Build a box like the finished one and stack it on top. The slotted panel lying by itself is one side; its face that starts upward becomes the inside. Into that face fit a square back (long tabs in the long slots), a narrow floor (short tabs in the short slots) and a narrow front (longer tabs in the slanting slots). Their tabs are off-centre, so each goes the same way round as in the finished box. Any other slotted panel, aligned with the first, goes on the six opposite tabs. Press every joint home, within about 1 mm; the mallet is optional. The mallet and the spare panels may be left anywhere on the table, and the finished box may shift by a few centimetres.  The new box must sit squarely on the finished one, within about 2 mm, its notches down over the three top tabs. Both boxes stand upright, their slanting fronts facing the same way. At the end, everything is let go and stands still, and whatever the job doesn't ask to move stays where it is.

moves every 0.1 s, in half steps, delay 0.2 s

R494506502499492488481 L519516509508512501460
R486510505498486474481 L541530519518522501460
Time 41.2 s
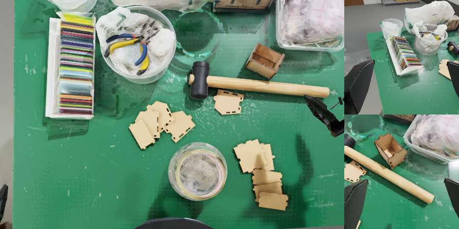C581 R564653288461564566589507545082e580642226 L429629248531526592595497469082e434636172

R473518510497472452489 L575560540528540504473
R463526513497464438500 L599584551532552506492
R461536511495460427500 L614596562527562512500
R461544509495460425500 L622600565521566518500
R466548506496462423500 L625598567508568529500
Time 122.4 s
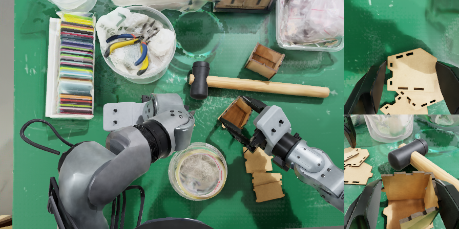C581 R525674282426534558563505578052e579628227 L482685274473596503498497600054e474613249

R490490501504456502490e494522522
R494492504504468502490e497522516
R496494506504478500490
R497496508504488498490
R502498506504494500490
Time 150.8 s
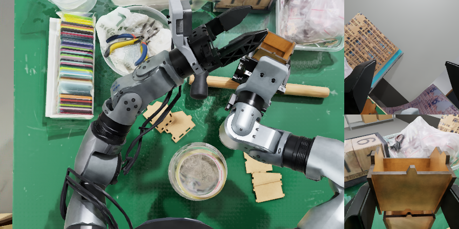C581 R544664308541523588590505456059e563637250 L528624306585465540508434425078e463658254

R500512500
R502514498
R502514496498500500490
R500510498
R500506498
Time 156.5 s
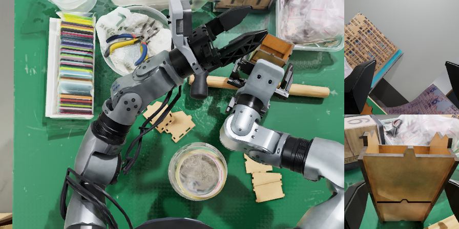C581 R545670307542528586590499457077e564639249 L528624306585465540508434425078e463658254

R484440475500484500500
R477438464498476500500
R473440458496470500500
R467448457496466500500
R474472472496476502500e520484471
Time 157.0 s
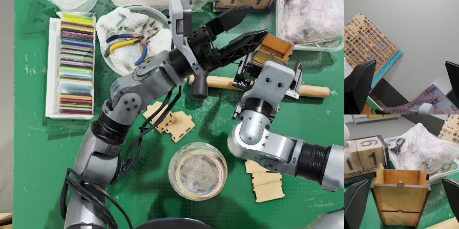C581 R544658304535524590593500464077e568632246 L528624306585465540508434425078e463658254

R483494485496488502500
R490504497
R496502500
R498506498
R498506498
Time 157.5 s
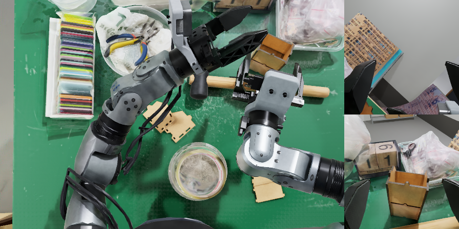C581 R541652300524525594597501475077e572628241 L528624306585465540508434425078e463658254

R498506498
hold
hold
hold
hold
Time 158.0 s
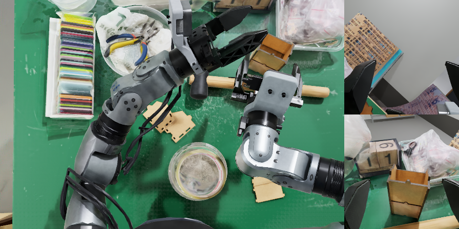C581 R541652299523526594597501476077e572628241 L528624306585465540508434425078e463658254

hold
hold
hold
hold
hold
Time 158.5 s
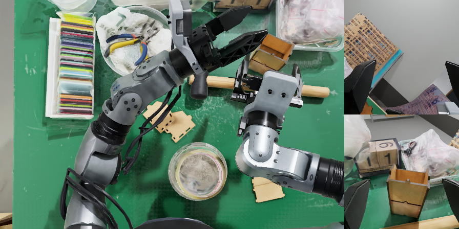C581 R541653299523526594597501476077e572629241 L528624306585465540508434425078e463658254

hold
hold
hold
hold
hold
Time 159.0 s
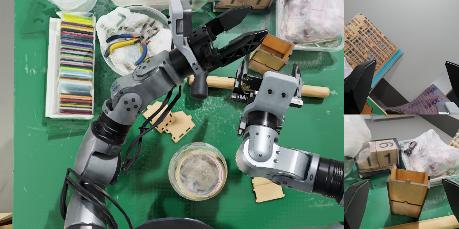C581 R541653299523526594597501476077e572629241 L528624306585465540508434425078e463658254

done
